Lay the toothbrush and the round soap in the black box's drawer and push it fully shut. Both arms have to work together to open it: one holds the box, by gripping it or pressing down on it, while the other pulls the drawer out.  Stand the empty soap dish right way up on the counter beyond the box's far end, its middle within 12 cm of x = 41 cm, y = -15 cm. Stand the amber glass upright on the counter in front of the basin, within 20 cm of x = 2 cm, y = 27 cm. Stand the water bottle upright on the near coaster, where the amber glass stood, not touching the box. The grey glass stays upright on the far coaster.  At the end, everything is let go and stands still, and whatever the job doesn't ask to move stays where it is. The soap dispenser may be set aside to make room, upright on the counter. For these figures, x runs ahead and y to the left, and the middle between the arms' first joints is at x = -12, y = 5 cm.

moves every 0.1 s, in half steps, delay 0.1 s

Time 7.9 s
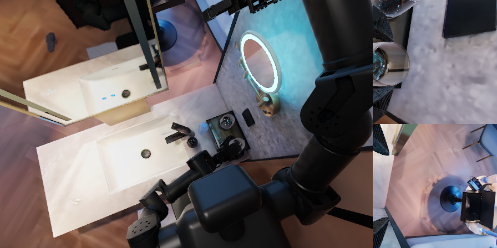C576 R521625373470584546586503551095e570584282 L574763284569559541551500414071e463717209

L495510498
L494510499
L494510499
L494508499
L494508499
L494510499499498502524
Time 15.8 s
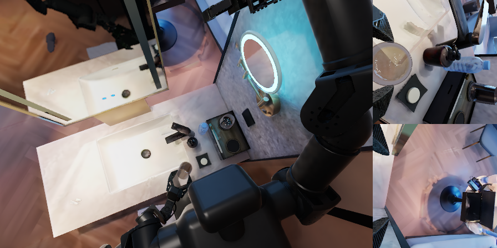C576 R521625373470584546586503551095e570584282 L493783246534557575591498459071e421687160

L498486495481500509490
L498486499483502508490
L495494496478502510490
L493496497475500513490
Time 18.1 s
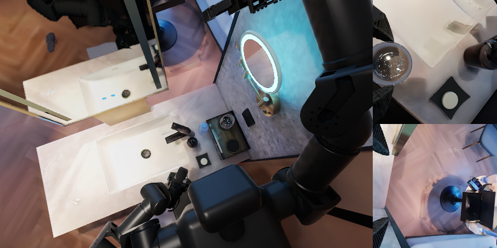C576 R521625373470584546586503551095e570584282 L490785240515593534591500459071e422696171

L503506499
L503506499
L500500500
L500500500
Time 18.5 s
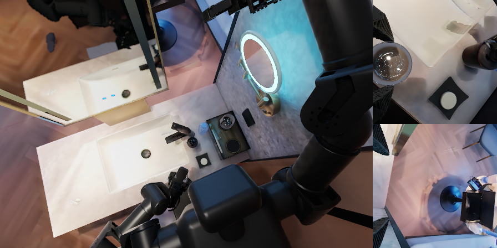C576 R521625373470584546586503551095e570584282 L490786240516593535591500459071e422696171

hold
hold
hold
hold
L500500500500500500519
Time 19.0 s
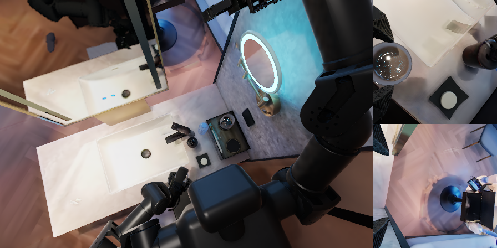C576 R521625373470584546586503551095e570584282 L490786240516593534591500459071e423696171

L500500500500500500519
L500500500500500500517
L500500500500500500508
hold
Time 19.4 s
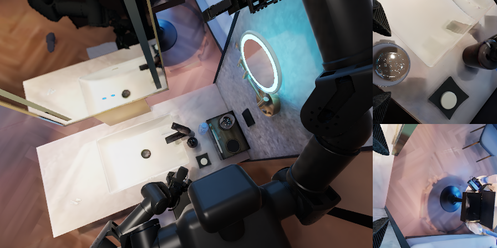C576 R521625373470584546586503551095e570584282 L490786240516593534591500459089e423696171

hold
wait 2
L500486500
L500472500
L505450513503500499483
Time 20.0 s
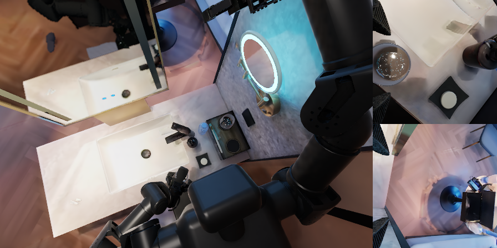C576 R521625373470584546586503551095e570584282 L490784240516593534591500459090e423697172

L508438521502500501483
L512452532502500501471
L515470540503500499478
L507488523503500499487
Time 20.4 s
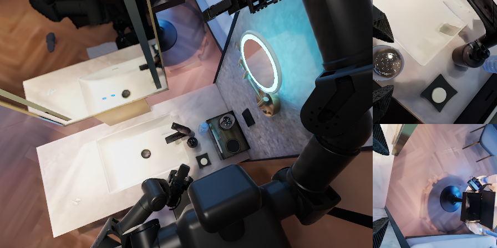C576 R521625373470584546586503551095e570584282 L492775244516593534591500459066e424699174

L500496511503500499495
hold
hold
hold
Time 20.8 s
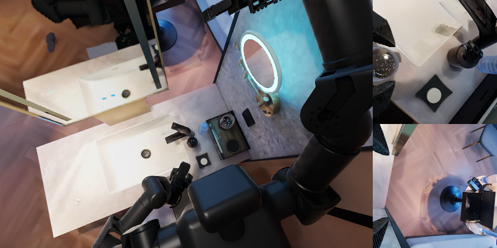C576 R521625373470584546586503551095e570584282 L493774246516592535591500459058e425700176

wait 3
L505494509501502498500
L507488519504506495500
L513472543510514492500
L516460562515520487500
L516452577518524484500
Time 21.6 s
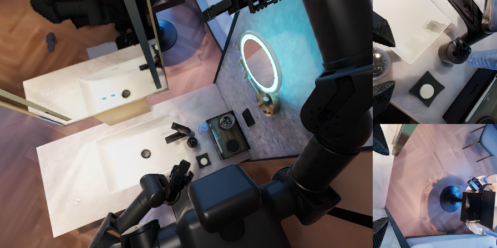C576 R521625373470584546586503551095e570584282 L496770251524590537588496452058e423699178

L514450581520524485500
L516448582520524485500
L517448580520524485500
L514450581519524487500
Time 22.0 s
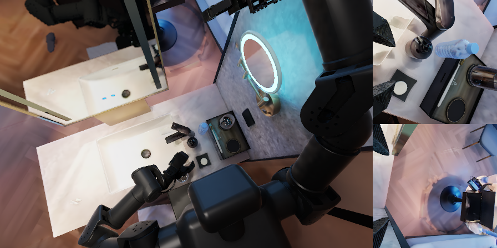C576 R521625373470584546586503551095e570584282 L500759267543580542577493436058e416694187

L515452579517524486500
L516452582520524485500
L514454581520522485500
L515454579518522484500
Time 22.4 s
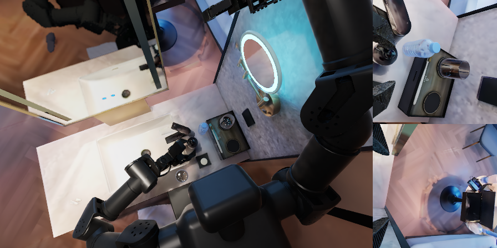C576 R521625373470584546586503551095e570584282 L505749283560568543562494422058e413691195

L518452581518524484500
L517454578517522486500
L515458573516520485500
L511470553511514490500
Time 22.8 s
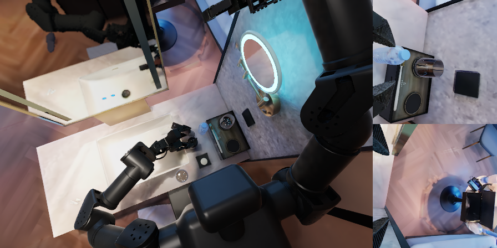C576 R521625373470584546586503551095e570584282 L509739297574555539547498412058e413691203

L505482537507508494500
L505490518503504497500
L500498509
hold
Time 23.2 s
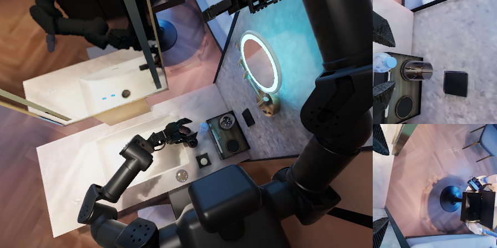C576 R521625373470584546586503551095e570584282 L510736303578550537542500409058e415692207

hold
L513528506500492500500
L524556511500484500500
L523546497497490497500
L521546498497490497500
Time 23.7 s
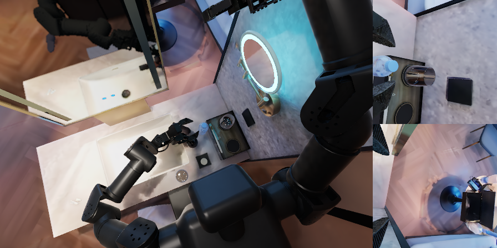C576 R521625373470584546586503551095e570584282 L512742305576550542548501412058e418695207

L520556509500484500500
L521544498498490499500
L523544497496488498500
L522558510500482500500
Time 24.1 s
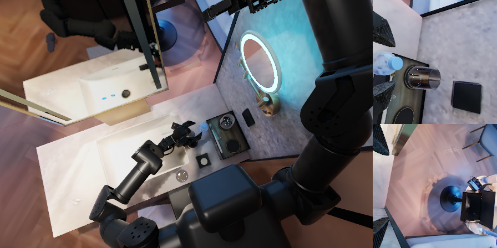C576 R521625373470584546586503551095e570584282 L515750306572550549556501417058e422699205

L523546497498490499500
L528540506496494498500
L534540526500492500500
L540538523
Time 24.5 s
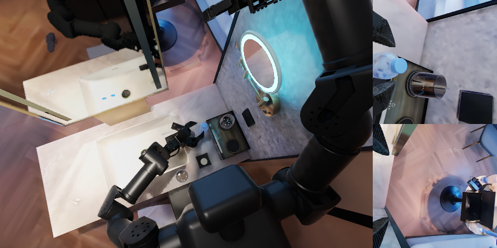C576 R521625373470584546586503551095e570584282 L520759309568550554562501422058e428704205

L534528517
L516512514498500499460
L506502507500500500460
L499500502500500500465
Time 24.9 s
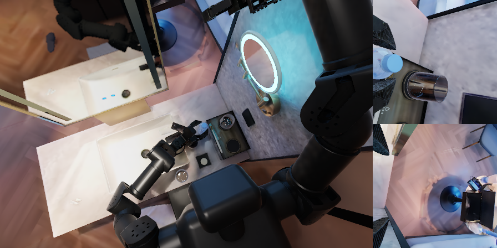C576 R521625373470584546586503551095e570584282 L525764312567550555563500422032e434707209

L500500500500500500484
L500502500500500500485
L498502499500500500485
hold
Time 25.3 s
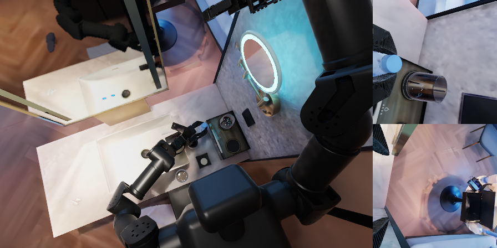C576 R521625373470584546586503551095e570584282 L525763312568549555563500422030e434707209

L500492500
L500482500
L500454500
L500426504
L502402510
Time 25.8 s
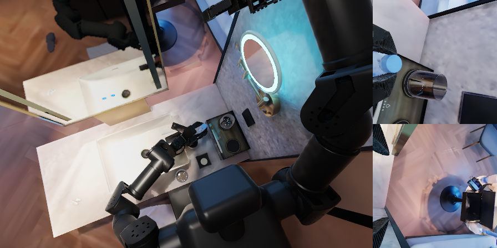C576 R521625373470584546586503551095e570584282 L525760311567551554563499422029e432706209

L502400510
L500406509
L500412509
L501434507
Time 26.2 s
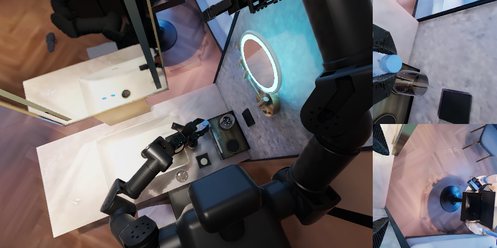C576 R521625373470584546586503551095e570584282 L525744311567551554563499422029e429704211

L501452507
L500474504
L503484503
L503488503
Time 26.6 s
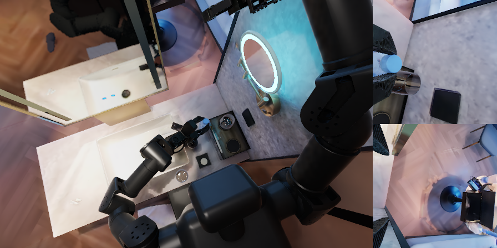C576 R521625373470584546586503551095e570584282 L525737312567551554563500422029e429703212

L501490503
L501488503
L503488503
L503490503
L502494501
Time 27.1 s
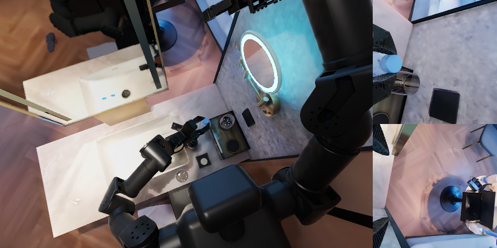C576 R521625373470584546586503551095e570584282 L525737312567550554563500422029e429703212

hold
hold
hold
hold
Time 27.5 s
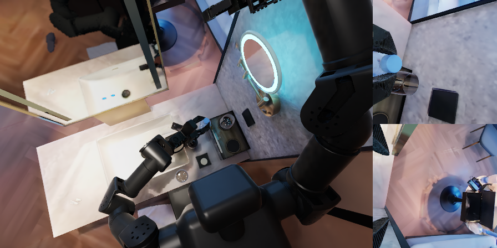C576 R521625373470584546586503551095e570584282 L525736312567550555563500422029e429703212

L511500494
L522500486500502500490
L547500469498506499490
L562500460498508499490
L559498463500508500490
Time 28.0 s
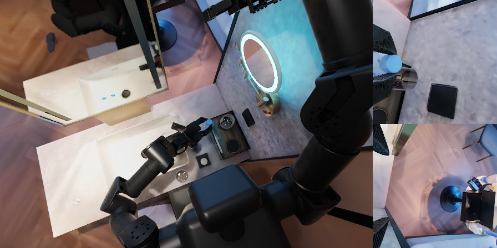C576 R521625373470584546586503551095e570584282 L531736309568550553562500421029e430704213

L557498462500508500490
L562498460500508500490
L568498456498508499490
L568498456498508499490
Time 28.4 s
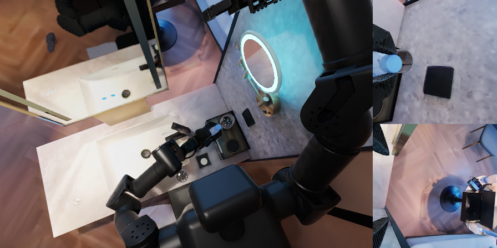C576 R521625373470584546586503551095e570584282 L542735301571550550558500418029e435706214

L567498458500508500490
L565498457500508500490
L566498455500508500490
L568496456500508500490
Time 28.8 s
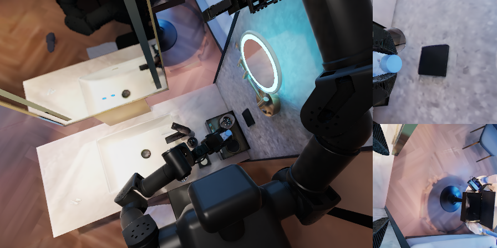C576 R521625373470584546586503551095e570584282 L555735294573550547554501416029e442709216

L569496454498508499490
L564506456498508499490
L560514459500508500490
L538534473
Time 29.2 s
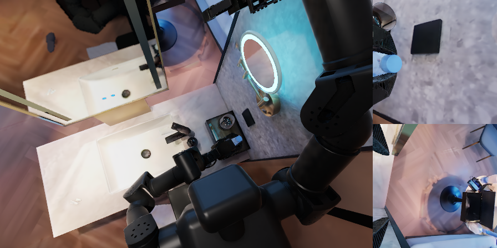C576 R521625373470584546586503551095e570584282 L567735286575550543549500413029e448712217

L519546487
L502546495
L499538493
L501518494498500499529
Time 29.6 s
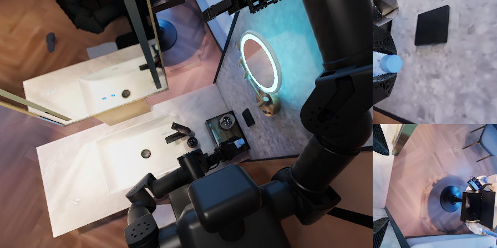C576 R521625373470584546586503551095e570584282 L571742284576549542548501413029e450712216

L500510496497500501529
L500508496499500502524
L500508496499502502510
L500508496
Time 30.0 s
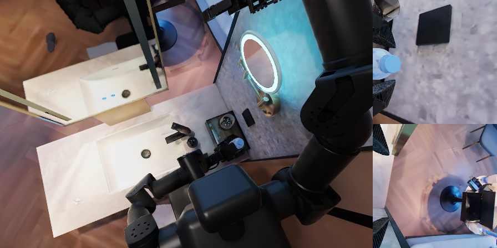C576 R521625373470584546586503551095e570584282 L571742284576549542549500413056e450713215

L500508496
L499508497
L499506497
L486494492
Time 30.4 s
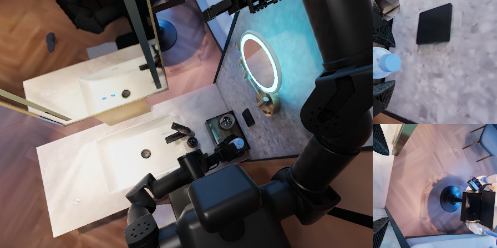C576 R521625373470584546586503551095e570584282 L571743284576549542548500412057e449712215

L472484485
L445464477500498500515
L423450472500498500515
L433456487501500498533
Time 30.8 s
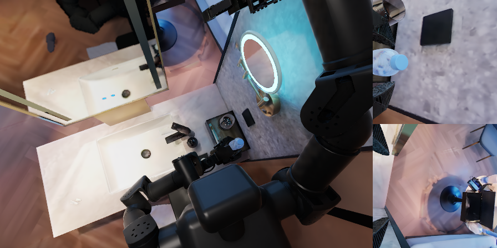C576 R521625373470584546586503551095e570584282 L563738280576550542548500412064e444711212

L453470501501500498526
L476486505502500501518
L492494503502500501508
hold
